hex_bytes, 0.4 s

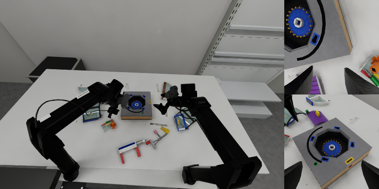R 115 536 407, -69 54 48, 57 0 82, 87. L -120 601 400, 21 94 29, -28 34 -90, 43. Camera 739, 3 77 64, 100 -3 0

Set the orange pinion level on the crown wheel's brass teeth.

8008008008008008000037998FF7687987EEB8F801
